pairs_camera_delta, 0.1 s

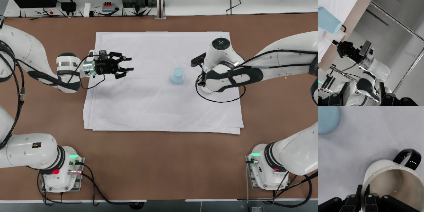R 257 -122 1078, 3 35 93, 86 -49 15, 8. L -142 -209 950, 99 -8 -8, -11 -81 -58, 50. Camera 1029, -1 -37 -93

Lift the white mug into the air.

R: position x=+1 y=-2 z=-6 rotation rx=-0.1 ry=+0.0 rz=-0.1 grip=-8 | L: position x=-1 y=-12 z=-3 rotation rx=-14.6 ry=+0.4 rz=+0.4
